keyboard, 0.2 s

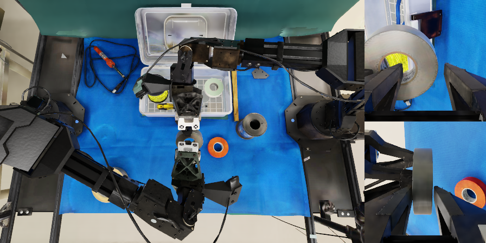R 15 483 78, 1 74 -68, -2 68 74, 19. L 16 518 30, 7 71 70, -2 71 -71, 36. Camera 680, 0 98 21, 100 0 0

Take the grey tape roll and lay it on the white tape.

R> x19 L> z3
